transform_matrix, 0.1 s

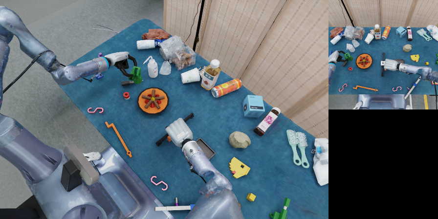R 400 -65 75, -3 5 -100, 14 99 4, 63, tips -11 88 128, -22 139 145, -24 79 88, -41 80 79, -57 82 66. L 466 296 139, 32 -64 -70, 89 46 -2, 36, tips 1 95 124, 19 125 150, 19 78 80, 37 82 73, 54 83 64. Camera 181 -221 850, 32 34 -89, 73 -68 0
right matrix: -0.990 0.139 -0.033 0.400 0.137 0.989 0.047 -0.065 0.039 0.042 -0.998 0.075; gripper: 0.063; thumb: -0.011 0.088 0.128; index: -0.022 0.139 0.145; middle: -0.024 0.079 0.088; ring: -0.041 0.080 0.079; little: -0.057 0.082 0.066
left matrix: -0.336 0.887 0.317 0.466 0.615 0.461 -0.640 0.296 -0.713 -0.020 -0.700 0.139; gripper: 0.036; thumb: 0.001 0.095 0.124; index: 0.019 0.125 0.150; middle: 0.019 0.078 0.080; ring: 0.037 0.082 0.073; little: 0.054 0.083 0.064

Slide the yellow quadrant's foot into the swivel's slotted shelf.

right matrix: -0.978 0.201 -0.056 0.402 0.196 0.978 0.074 -0.076 0.069 0.062 -0.996 0.078; gripper: 0.094; thumb: -0.012 0.081 0.135; index: -0.021 0.151 0.145
left matrix: -0.320 0.899 0.299 0.457 0.623 0.437 -0.648 0.269 -0.714 -0.021 -0.700 0.148; gripper: 0.000
